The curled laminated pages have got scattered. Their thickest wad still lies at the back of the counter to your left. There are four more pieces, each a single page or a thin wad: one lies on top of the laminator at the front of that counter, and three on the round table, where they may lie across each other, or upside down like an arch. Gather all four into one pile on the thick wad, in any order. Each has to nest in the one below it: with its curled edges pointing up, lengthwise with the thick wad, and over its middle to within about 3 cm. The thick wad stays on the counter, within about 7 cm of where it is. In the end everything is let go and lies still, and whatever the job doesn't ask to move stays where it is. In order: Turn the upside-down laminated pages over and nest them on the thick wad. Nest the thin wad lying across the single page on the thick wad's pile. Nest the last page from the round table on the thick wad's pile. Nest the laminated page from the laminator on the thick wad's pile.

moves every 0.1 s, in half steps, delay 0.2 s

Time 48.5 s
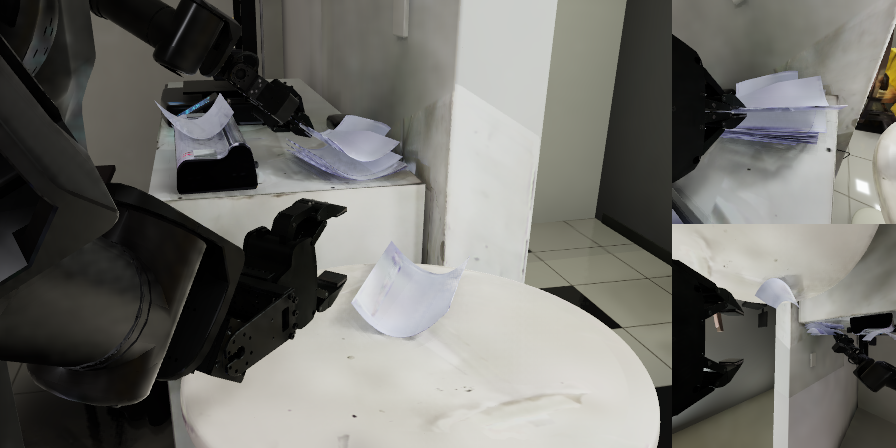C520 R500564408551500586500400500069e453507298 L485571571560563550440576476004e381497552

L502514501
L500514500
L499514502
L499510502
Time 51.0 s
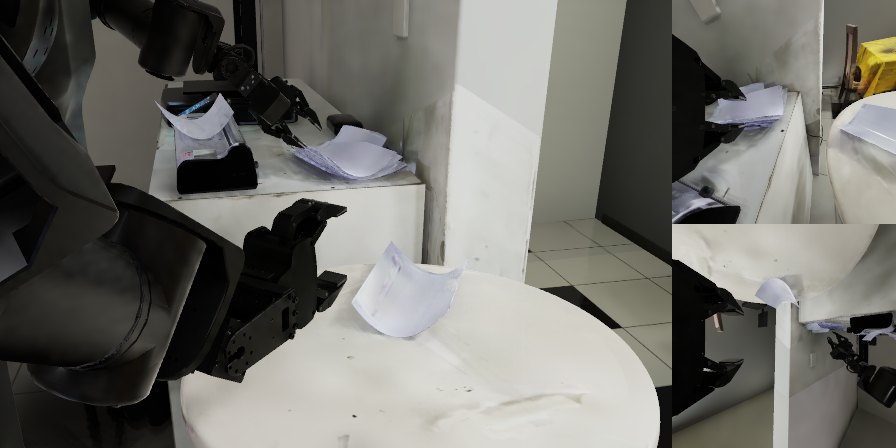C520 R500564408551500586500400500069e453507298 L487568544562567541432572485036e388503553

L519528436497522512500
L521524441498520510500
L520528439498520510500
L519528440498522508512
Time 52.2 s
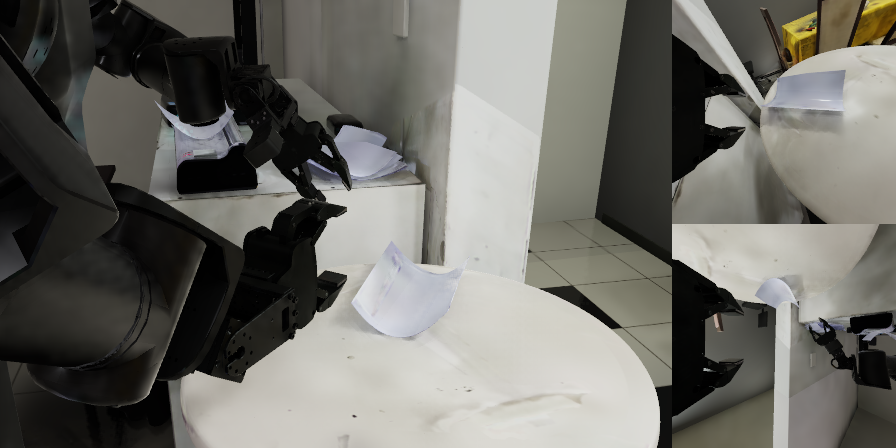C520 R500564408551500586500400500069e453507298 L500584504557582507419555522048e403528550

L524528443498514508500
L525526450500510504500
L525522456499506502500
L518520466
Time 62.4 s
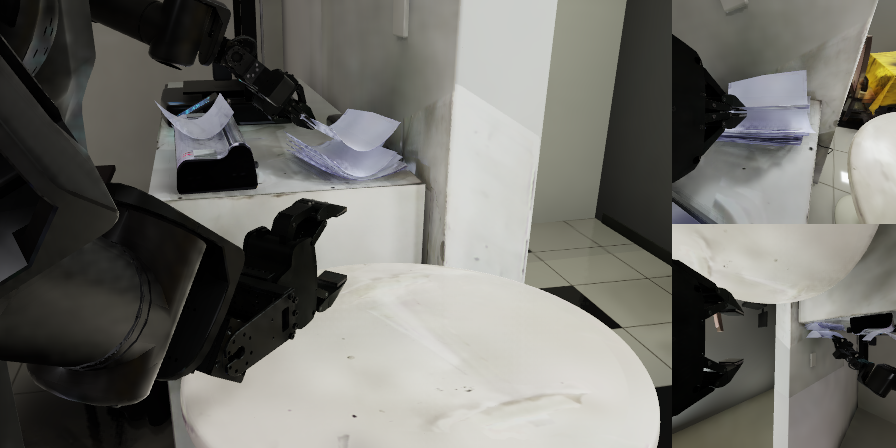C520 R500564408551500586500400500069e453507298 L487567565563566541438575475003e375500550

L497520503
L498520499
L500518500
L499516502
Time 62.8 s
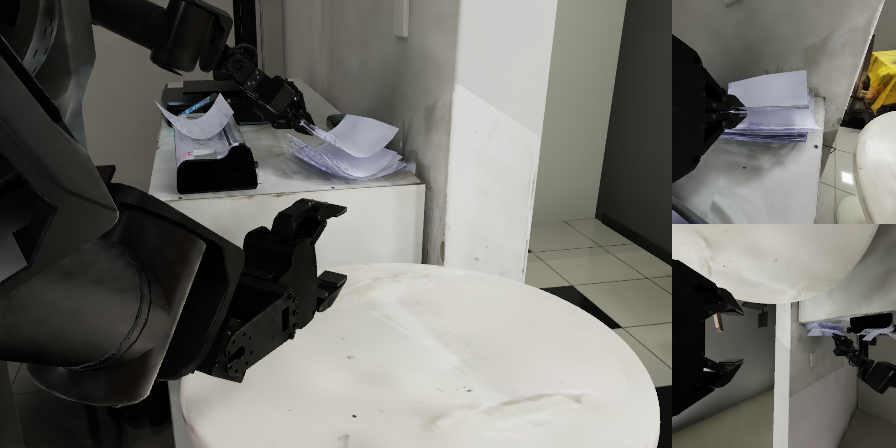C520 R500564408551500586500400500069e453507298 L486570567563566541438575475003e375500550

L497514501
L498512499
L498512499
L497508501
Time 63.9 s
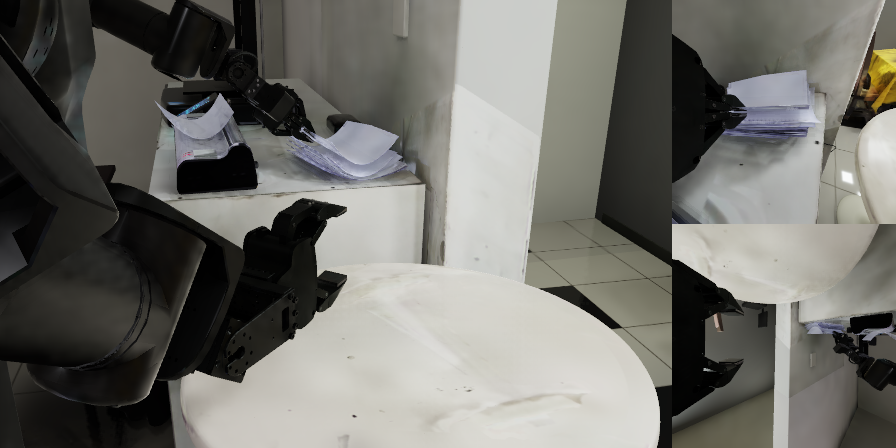C520 R500564408551500586500400500069e453507298 L486573567563566541438574475003e376501550

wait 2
L500500500500500500514
L500500500500500500514
L498498499500500500510
L496496498
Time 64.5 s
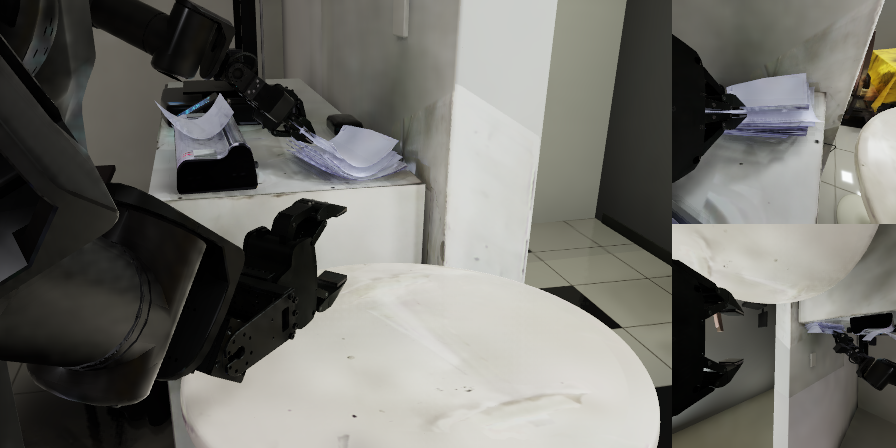C520 R500564408551500586500400500069e453507298 L486573567563566541438574475009e376501550

L488484492
L483474485
L475456486
L466444487
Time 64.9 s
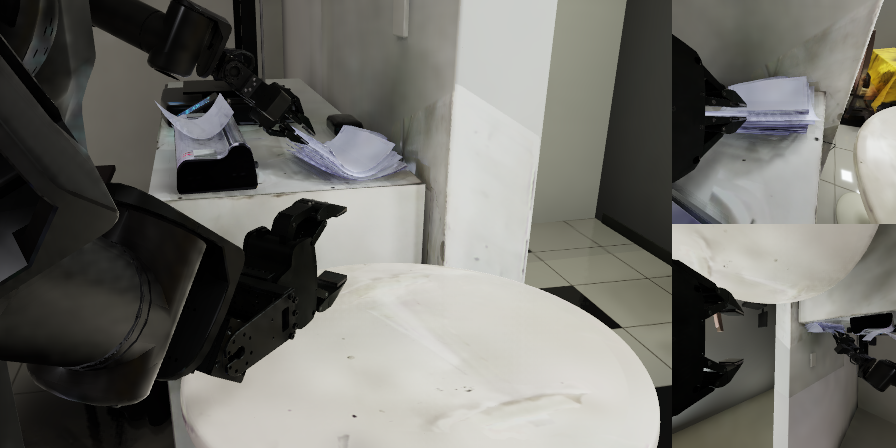C520 R500564408551500586500400500069e453507298 L484572566563567540437574475015e373500549

L462440491
L462440496
L457444502502502501522
L452446504502502501522
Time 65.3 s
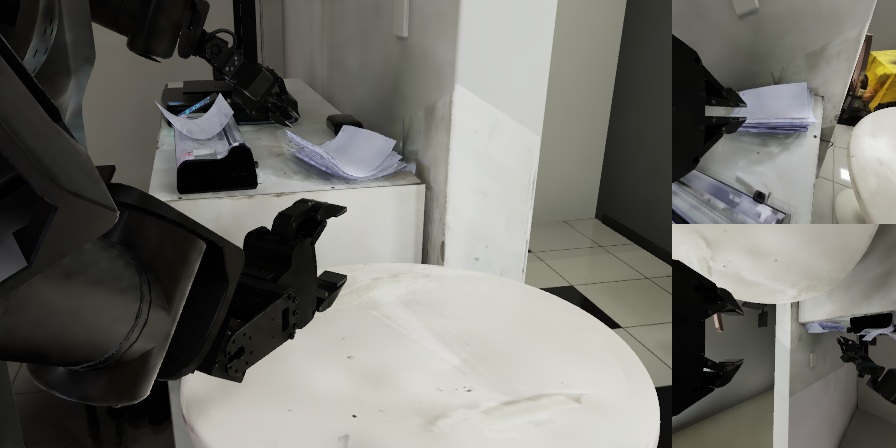C520 R500564408551500586500400500069e453507298 L476562564562567540437574475015e364495544

L447450509502500501514
L445456510
L442460511
L440464510502500501500
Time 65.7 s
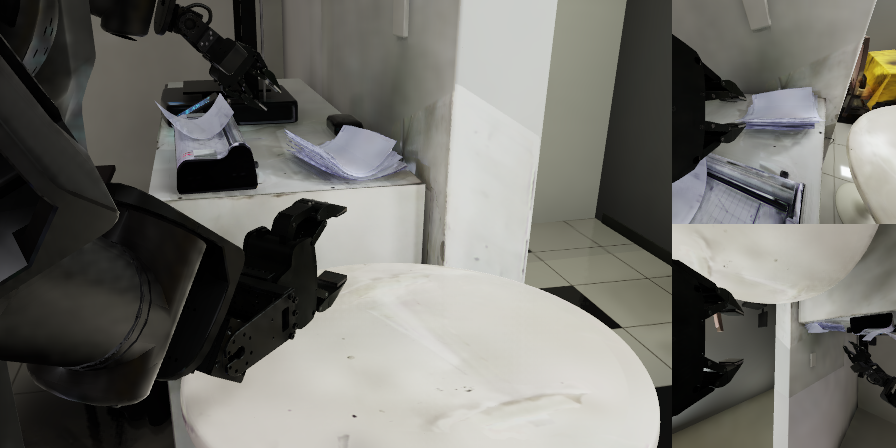C520 R500564408551500586500400500069e453507298 L466553565562568540436573476036e351489533

L436470510
L435474512502500501500
L432482515
L430486514501500503500
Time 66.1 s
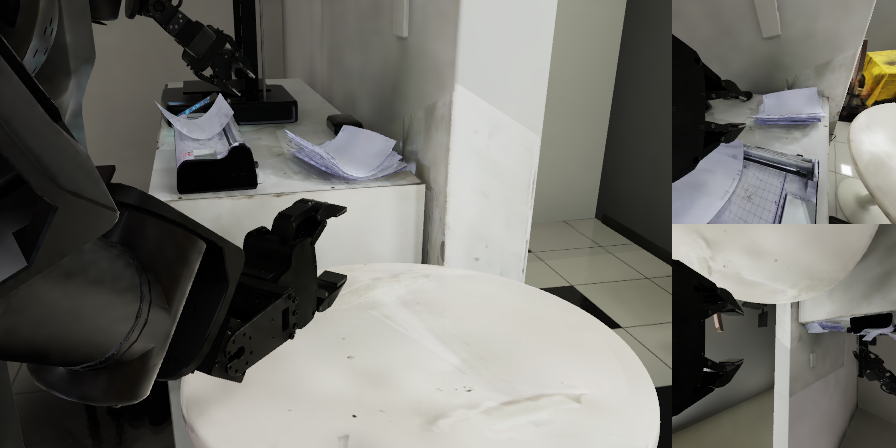C520 R500564408551500586500400500069e453507298 L453546566562568539435573477036e340485518

L428492513
L428494513
L428498513
L430502514501500503500
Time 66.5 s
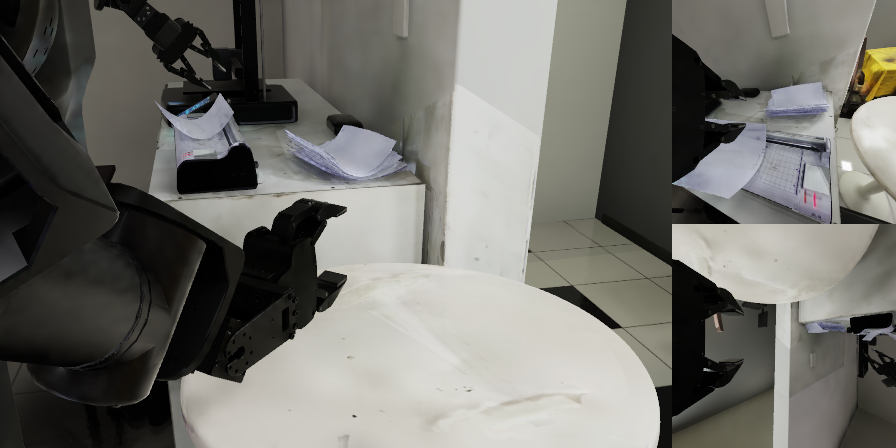C520 R500564408551500586500400500069e453507298 L439544568562569539434572477036e333483504

L430508514
L427510515
L428516513
L434518514499498502500
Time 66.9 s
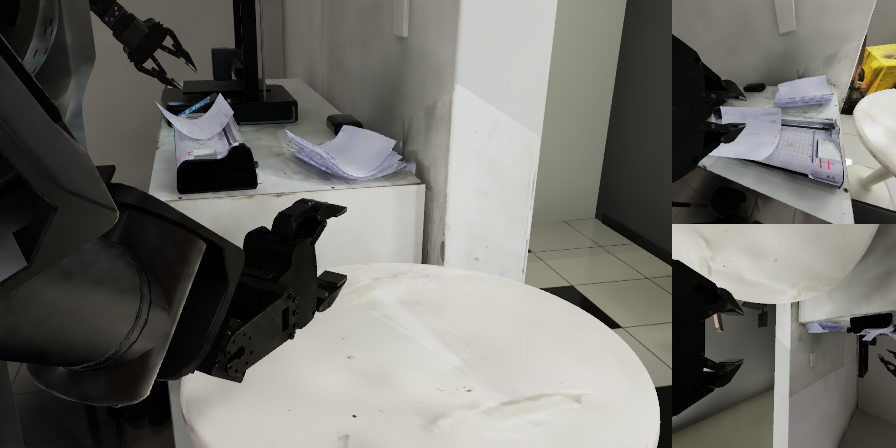C520 R500564408551500586500400500069e453507298 L425545570561569538433571478036e331482494

L460512510
L469514510
L469518510501502503500
L468518512
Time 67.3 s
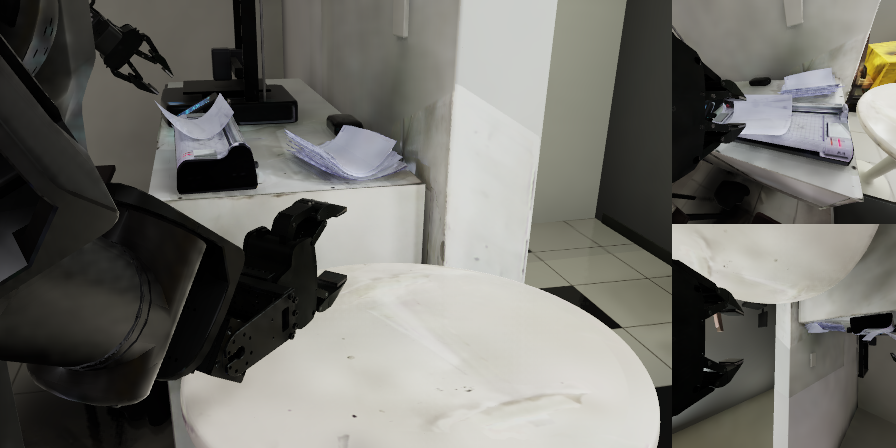C520 R500564408551500586500400500069e453507298 L414548572560570538433571478036e330483489

L476514509
L484514506
L489514506
L491512505
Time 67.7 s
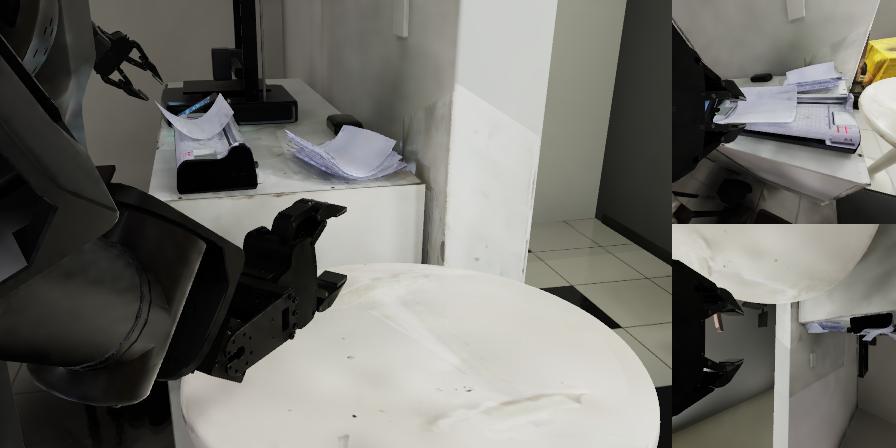C520 R500564408551500586500400500069e453507298 L408551574560570538432570478036e329484489

L491510505e504490506
L491508505e504486506
L489512504
L495508502
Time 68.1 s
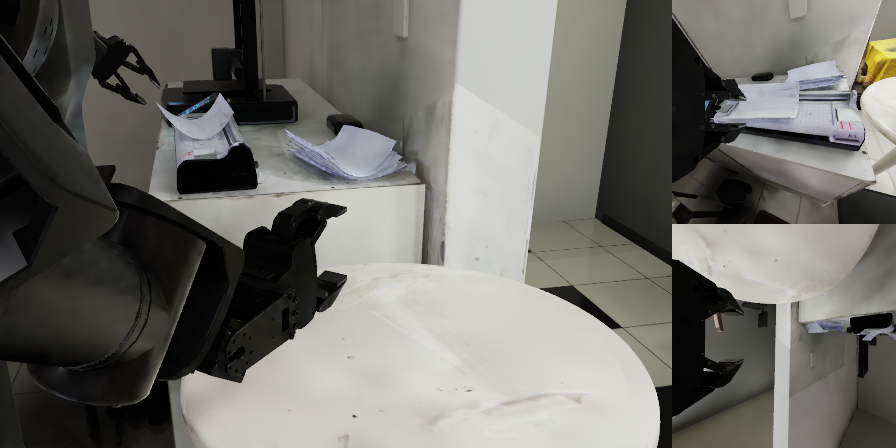C520 R500564408551500586500400500069e453507298 L407553575560570538432570478036e329484489

L497504503
L497504503
L497504501
Le503492503
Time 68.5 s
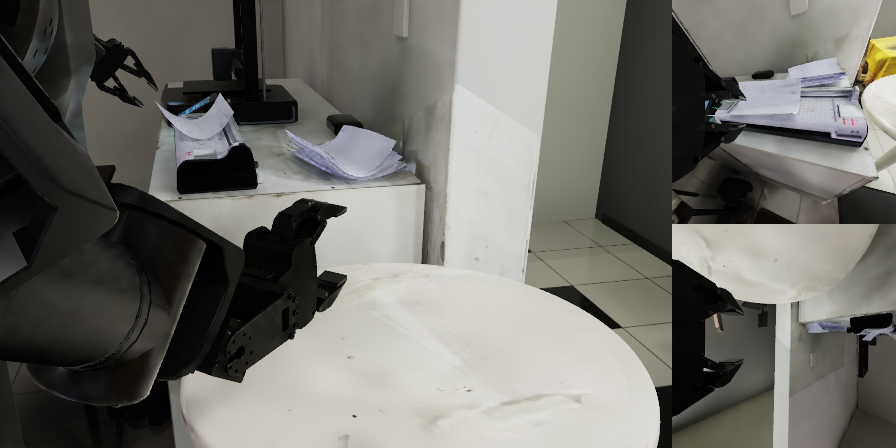C520 R500564408551500586500400500069e453507298 L405554575560570538432570478036e330483490

Le503492503
hold
hold
hold
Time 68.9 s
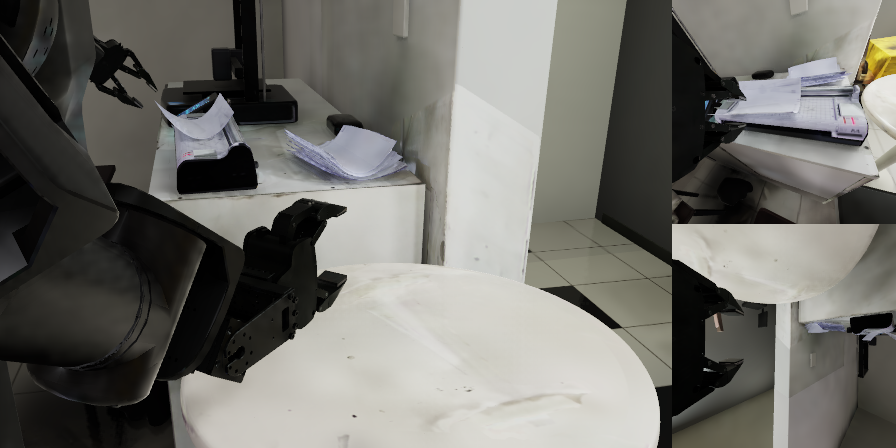C520 R500564408551500586500400500069e453507298 L405555575560570538432570478036e330482491

L505508504
L509514509
L519526516501502498500
L527536523
L529536522
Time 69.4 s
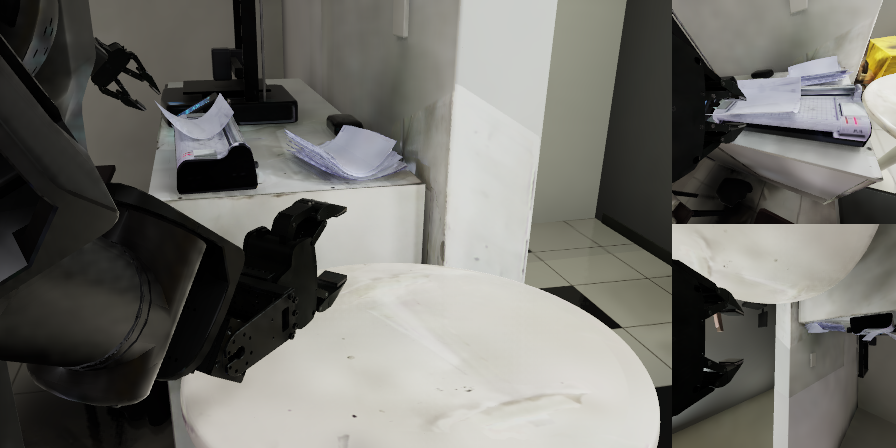C520 R500564408551500586500400500069e453507298 L407557576560570538432570479036e330484493

L527530519
L516520512501500498463
L510512507501500498463
L502506505500500500477e505494509
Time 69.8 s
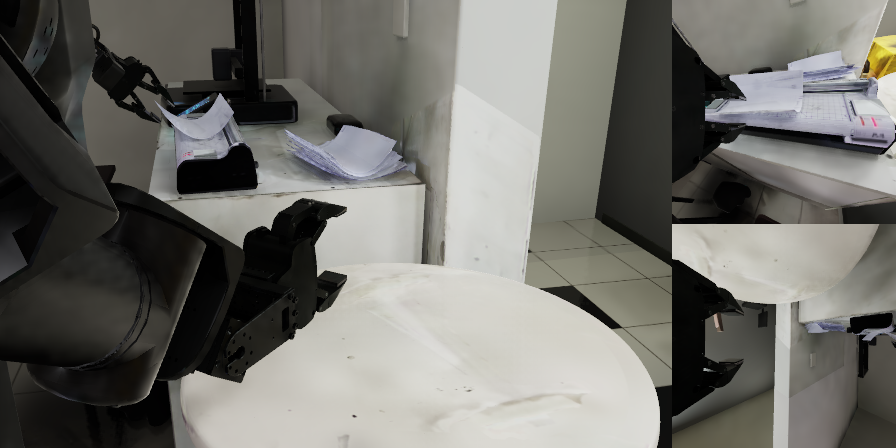C520 R500564408551500586500400500069e453507298 L412564580561570538432571479030e331488500

Le504490506
L497494501
L499486502
L503454499
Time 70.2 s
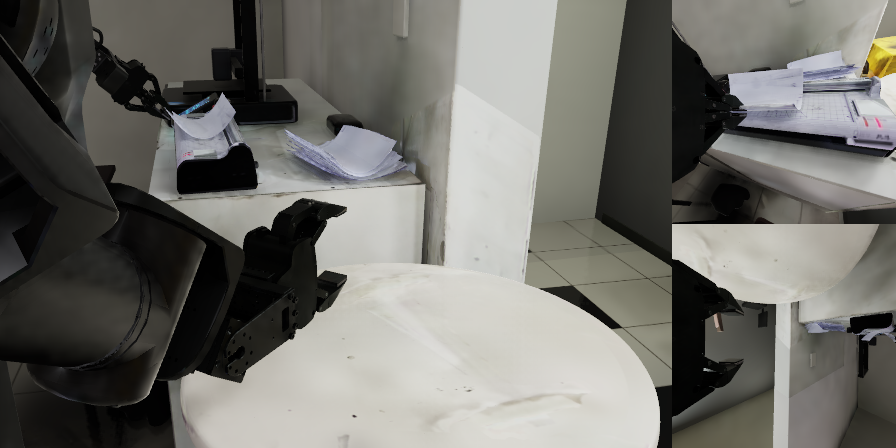C520 R500564408551500586500400500069e453507298 L413565581561569538433571479003e331487502

L506428496
L507420499
L507424499
L504450500
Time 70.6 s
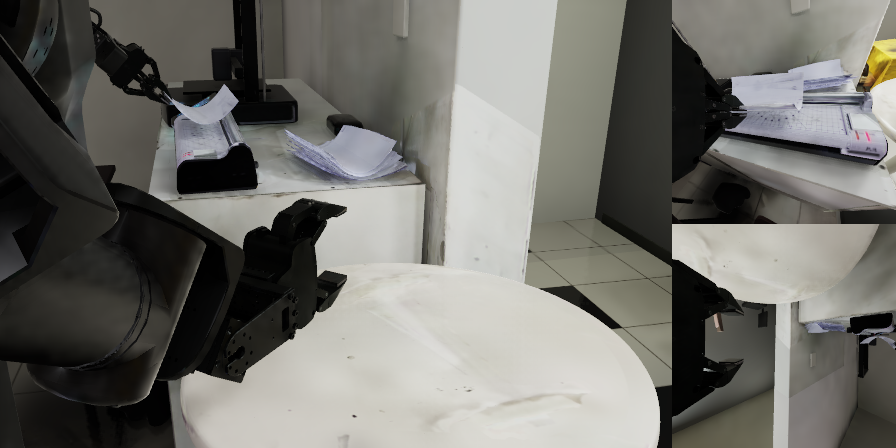C520 R500564408551500586500400500069e453507298 L414555580561570538433571478003e332484499

L503476499
L501492498
L501496498
hold
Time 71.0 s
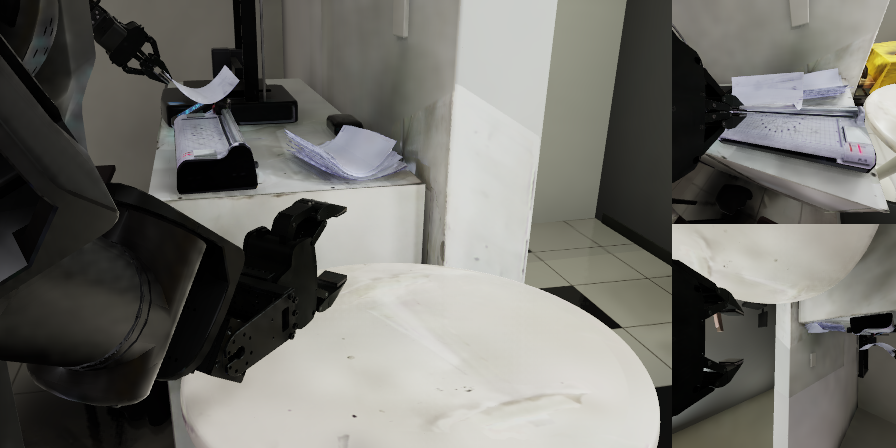C520 R500564408551500586500400500069e453507298 L415547580561570538433571479003e332480497

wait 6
L507494499
L514488498
L533482495500498500498
L550480492500496500498
L561486486
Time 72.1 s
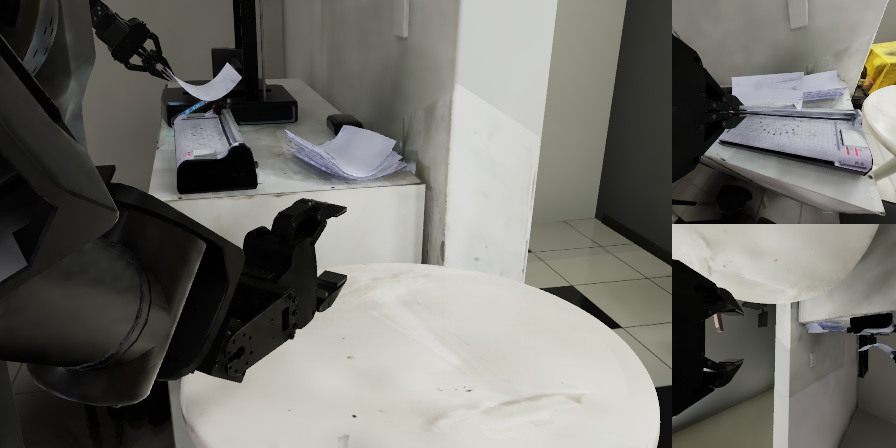C520 R500564408551500586500400500069e453507298 L417544580561570538433571478003e332479497

L566494486503498499498
L568506485
L569514484
L568520485498500499498
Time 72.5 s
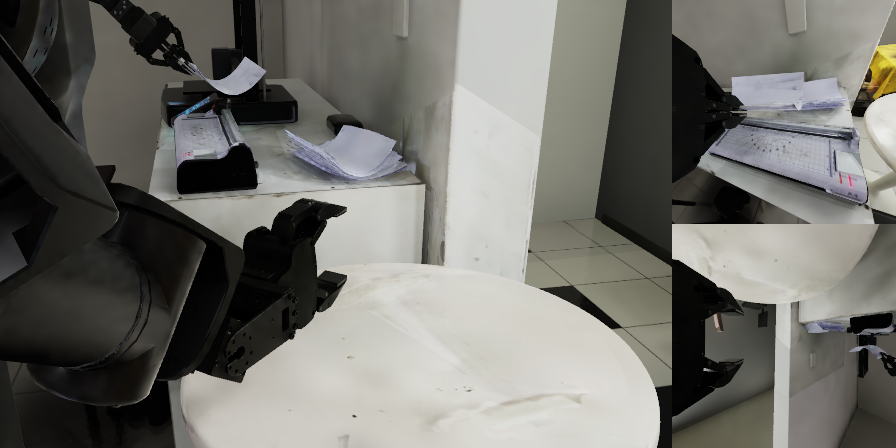C520 R500564408551500586500400500069e453507298 L429542578560569540434571477003e334478502

L568522485
L567526485498498499498
L564528485
L565530484500498500498
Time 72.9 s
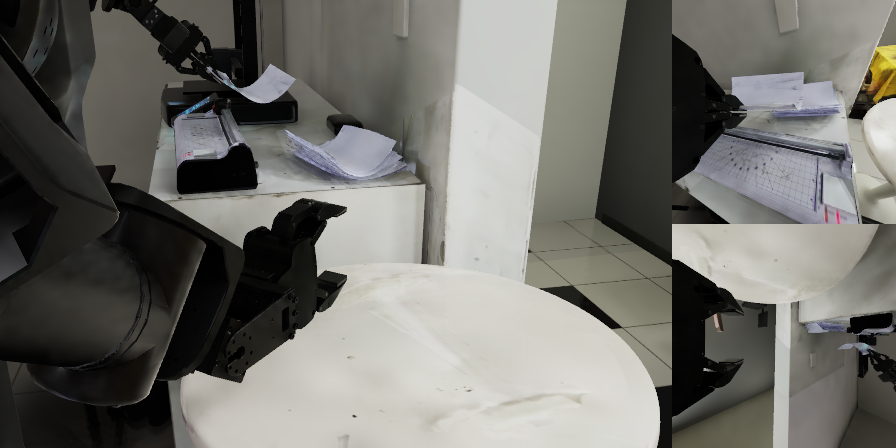C520 R500564408551500586500400500069e453507298 L443546575560569541434571476003e338480513

L566528486
L567528485501500498498
L566528486
L565530484498498499498
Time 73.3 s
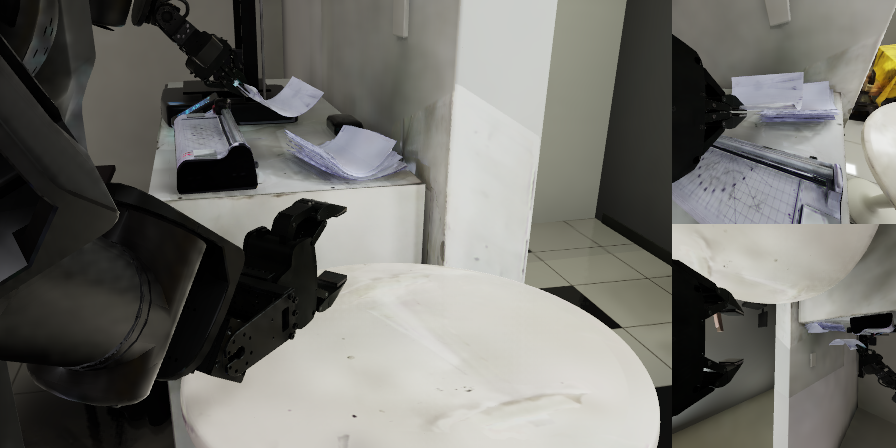C520 R500564408551500586500400500069e453507298 L456552573559569542435571474003e346484526

L564528485
L566526486
L565524488501498498498
L566522491
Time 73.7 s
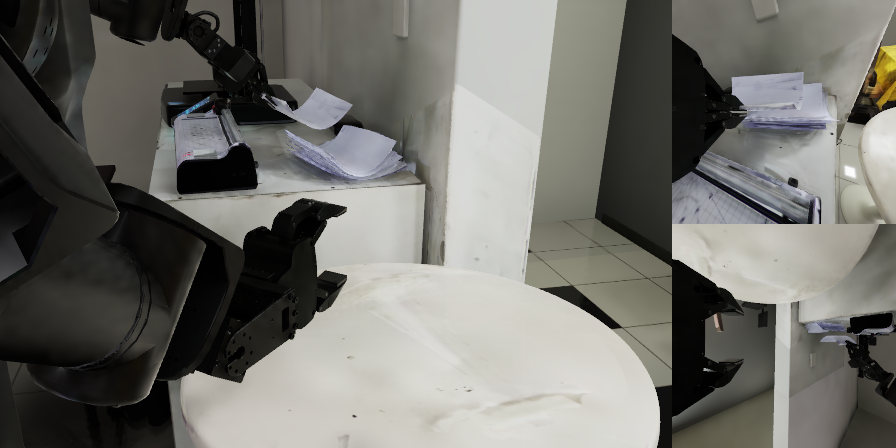C520 R500564408551500586500400500069e453507298 L467558570559569542436572473003e356489538

L564520490
L539512496
L527516499500498500498
L525522503
